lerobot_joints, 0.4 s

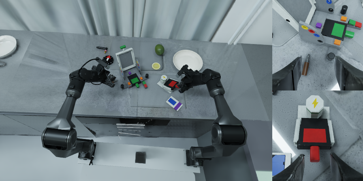R joints 4 89 -73 23 59 -61, 358 -204 98, 33 34 -88, 81 -58 8, 33. L joints -2 77 -67 -33 52 51, 347 186 149, 52 -43 -74, -65 -76 -1, 41. Camera -115 28 873, 47 2 -88, 6 -100 1
{"right_j1.pos": 4.1, "right_j2.pos": 88.8, "right_j3.pos": -73.3, "right_j4.pos": 22.7, "right_j5.pos": 59.0, "right_j6.pos": -60.8, "right_grip.pos": 34, "left_j1.pos": -2.0, "left_j2.pos": 77.5, "left_j3.pos": -66.9, "left_j4.pos": -33.4, "left_j5.pos": 51.7, "left_j6.pos": 51.2, "left_grip.pos": 41}

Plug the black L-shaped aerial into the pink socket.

{"right_j1.pos": 4.1, "right_j2.pos": 88.8, "right_j3.pos": -73.3, "right_j4.pos": 22.7, "right_j5.pos": 59.0, "right_j6.pos": -60.8, "right_grip.pos": 35, "left_j1.pos": 4.8, "left_j2.pos": 85.0, "left_j3.pos": -73.9, "left_j4.pos": -30.8, "left_j5.pos": 50.8, "left_j6.pos": 47.1, "left_grip.pos": 35}
